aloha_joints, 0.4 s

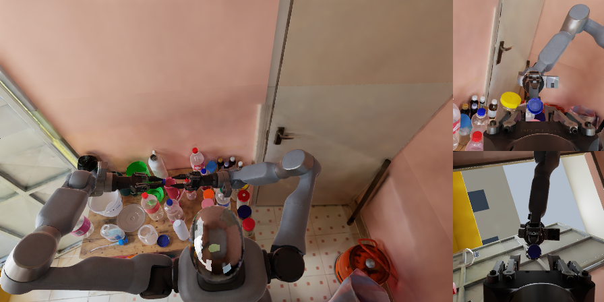R joints -137 -68 74 98 -7 35 65, 376 178 418, -13 93 35, 31 -29 90, 44. L joints 61 40 -10 -103 -107 -6 75, 369 223 435, 12 -91 -40, -94 -24 25, 29. Camera -157 -23 1407, 56 -3 -83, -9 -100 -2
[1.070, 0.696, -0.171, -1.804, -1.867, -0.108, 1.311, 0.28, -2.389, -1.193, 1.287, 1.708, -0.121, 0.609, 1.134, 0.43]

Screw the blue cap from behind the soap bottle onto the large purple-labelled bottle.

[1.065, 0.684, -0.176, -1.803, -1.862, -0.100, 1.307, 0.11, -2.384, -1.205, 1.294, 1.707, -0.105, 0.604, 1.125, 0.43]
